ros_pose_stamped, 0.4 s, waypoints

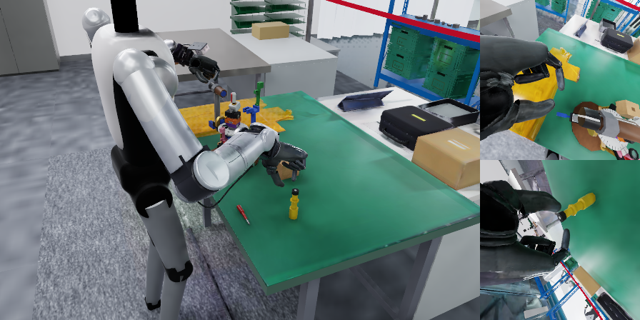R 403 -356 114, 10 -45 -89, 98 21 0, 35, tips 73 131 69, 40 135 144, 26 99 68, 2 107 72, -20 113 68. L 398 245 249, 0 -72 -70, -97 18 -18, 22, tips 49 -126 86, 7 -127 145, -8 -97 68, -29 -99 69, -49 -97 67. Camera -161 -1176 768, 38 77 -51, 90 -44 0
right_pose: {position: {x: 0.4033, y: -0.3563, z: 0.1138}, orientation: {x: 0.611, y: 0.756, z: -0.147, w: 0.185}}
right_gripper: {position: 0.0345}
right_thumb: {thumb_x: 0.0733, thumb_y: 0.1308, thumb_z: 0.0686}
right_index: {index_x: 0.0405, index_y: 0.1347, index_z: 0.1438}
right_middle: {middle_x: 0.0259, middle_y: 0.0995, middle_z: 0.0683}
right_ring: {ring_x: 0.0017, ring_y: 0.1068, ring_z: 0.0716}
right_little: {little_x: -0.0205, little_y: 0.1131, little_z: 0.0677}
left_pose: {position: {x: 0.3982, y: 0.2446, z: 0.2487}, orientation: {x: 0.564, y: -0.729, z: 0.308, w: 0.238}}
left_gripper: {position: 0.0221}
left_thumb: {thumb_x: 0.0486, thumb_y: -0.1259, thumb_z: 0.0855}
left_index: {index_x: 0.0066, index_y: -0.1265, index_z: 0.1448}
left_middle: {middle_x: -0.0084, middle_y: -0.0966, middle_z: 0.0677}
left_ring: {ring_x: -0.0294, ring_y: -0.0993, ring_z: 0.0694}
left_little: {little_x: -0.0492, little_y: -0.0973, little_z: 0.0674}

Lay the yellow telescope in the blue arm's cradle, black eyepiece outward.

right_pose: {position: {x: 0.4059, y: -0.3701, z: 0.1111}, orientation: {x: 0.612, y: 0.746, z: -0.163, w: 0.203}}
right_gripper: {position: 0.0392}
right_thumb: {thumb_x: 0.0731, thumb_y: 0.1310, thumb_z: 0.0684}
right_index: {index_x: 0.0405, index_y: 0.1344, index_z: 0.1437}
right_middle: {middle_x: 0.0259, middle_y: 0.0994, middle_z: 0.0685}
right_ring: {ring_x: 0.0016, ring_y: 0.1069, ring_z: 0.0714}
left_pose: {position: {x: 0.3982, y: 0.2447, z: 0.2488}, orientation: {x: 0.564, y: -0.729, z: 0.307, w: 0.238}}
left_gripper: {position: 0.0249}
left_index: {index_x: 0.0066, index_y: -0.1258, index_z: 0.1444}
left_little: {little_x: -0.0492, little_y: -0.0974, little_z: 0.0673}
